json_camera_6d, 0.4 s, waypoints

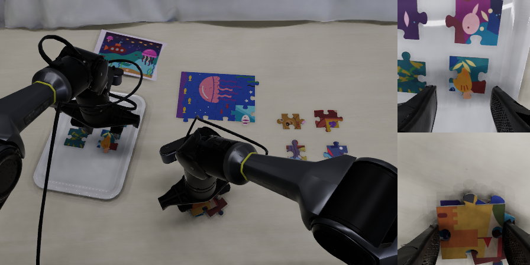R 3 132 758, 0 47 88, 90 -38 20, 54. L -204 -6 792, -8 44 89, 98 19 0, 52. Camera 754, 0 -47 -88
{"right": {"position": [0.003, 0.132, 0.758], "rotation": [-0.426, -0.800, 0.423, 0.905, -0.377, 0.198], "gripper": 0.054}, "left": {"position": [-0.204, -0.006, 0.792], "rotation": [0.168, -0.876, 0.451, 0.982, 0.189, 0.000], "gripper": 0.052}}

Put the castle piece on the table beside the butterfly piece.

{"right": {"position": [0.002, 0.125, 0.747], "rotation": [-0.426, -0.801, 0.421, 0.905, -0.377, 0.199], "gripper": 0.048}, "left": {"position": [-0.204, -0.006, 0.792], "rotation": [0.168, -0.877, 0.451, 0.982, 0.189, 0.000], "gripper": 0.052}}
